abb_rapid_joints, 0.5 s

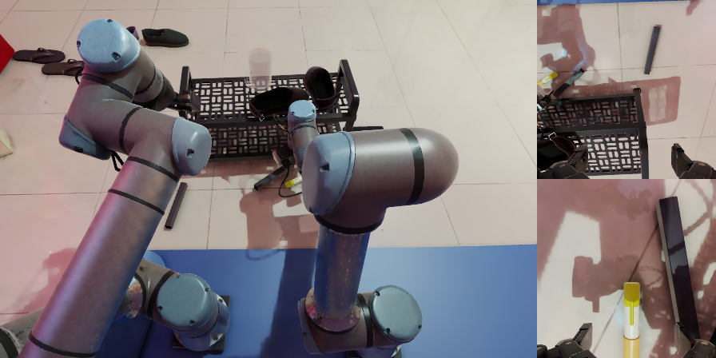R joints 99 -71 117 -136 -92 69, 486 -32 41, 2 -5 -100, 86 51 -1, 87. L joints 72 -126 112 -103 -81 -16, 376 291 435, 48 0 -88, -2 100 -1, 87. Camera -177 37 985, 56 3 -83, 5 -100 0
T_ROB_R: MoveAbsJ [98.9,-71.4,117.2,-136.4,-92.3,68.7], vmax, fine, tool0;
T_ROB_R: g_MoveTo 87.0;
T_ROB_L: MoveAbsJ [72.1,-126.1,112.2,-103.0,-81.5,-16.1], vmax, fine, tool0;
T_ROB_L: g_MoveTo 87.5;

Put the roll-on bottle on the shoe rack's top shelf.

T_ROB_R: MoveAbsJ [95.3,-71.9,117.8,-136.0,-89.3,66.7], vmax, fine, tool0;
T_ROB_R: g_MoveTo 87.3;
